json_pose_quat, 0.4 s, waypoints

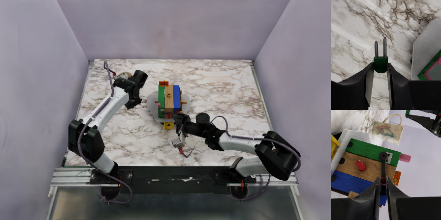R 260 -1 145, 40 87 -30, 0 32 95, 10. L 320 210 159, 42 28 -86, 55 -83 0, 21. Camera -162 46 951, 50 -1 -87, -1 -100 1
{"right": {"position": [0.260, -0.001, 0.145], "rotation": [0.169, 0.119, 0.796, 0.569], "gripper": 0.010}, "left": {"position": [0.320, 0.210, 0.159], "rotation": [0.077, -0.924, -0.279, -0.252], "gripper": 0.021}}

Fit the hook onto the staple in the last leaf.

{"right": {"position": [0.262, -0.001, 0.150], "rotation": [0.171, 0.122, 0.794, 0.571], "gripper": 0.000}, "left": {"gripper": 0.000}}
